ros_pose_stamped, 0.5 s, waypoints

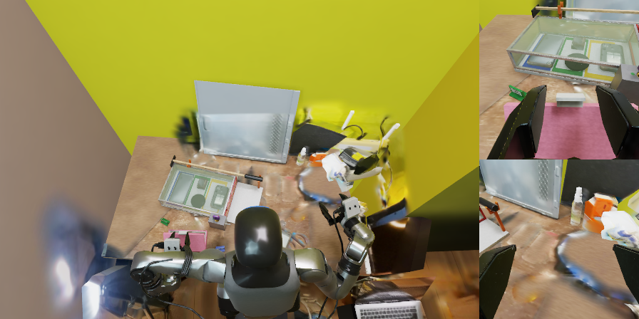R 232 -273 191, 88 37 -30, 37 -93 -4, 82. L 144 269 134, 94 -5 -34, -6 -100 -1, 43. Camera -143 41 1156, 50 1 -87, -3 -100 -2
right_pose: {position: {x: 0.2324, y: -0.2730, z: 0.1910}, orientation: {x: -0.794, y: -0.141, z: -0.577, w: 0.128}}
right_gripper: {position: 0.0817}
left_pose: {position: {x: 0.1445, y: 0.2694, z: 0.1335}, orientation: {x: 0.817, y: -0.026, z: 0.575, w: 0.013}}
left_gripper: {position: 0.0435}

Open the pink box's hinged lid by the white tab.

right_pose: {position: {x: 0.2324, y: -0.2727, z: 0.1911}, orientation: {x: -0.794, y: -0.142, z: -0.577, w: 0.129}}
right_gripper: {position: 0.0818}
left_pose: {position: {x: 0.1457, y: 0.2610, z: 0.1400}, orientation: {x: 0.807, y: -0.123, z: 0.575, w: 0.052}}
left_gripper: {position: 0.0000}
